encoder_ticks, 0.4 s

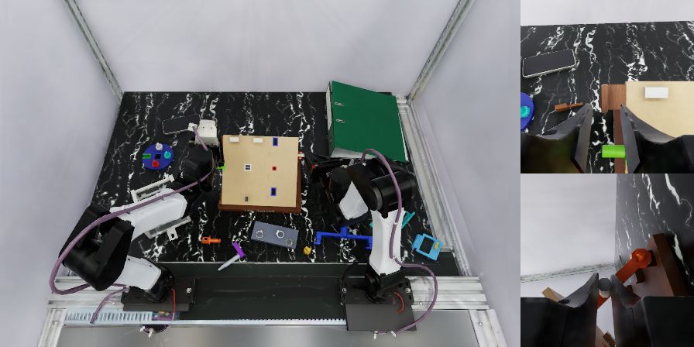R joints 19 120 28 83 7 94, 418 -140 85, 97 22 -14, -15 2 -99, 12. L joints -32 81 37 31 -29 -6, 391 161 188, 98 -3 -18, -3 -100 0, 31. Camera -178 10 968, 51 1 -86, 0 -100 -1
2268,3410,2366,2993,2123,3119,12,1689,2969,2472,2405,1719,1984,31

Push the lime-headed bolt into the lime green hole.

2271,3415,2371,2992,2122,3119,25,1693,2944,2485,2329,1754,2045,32
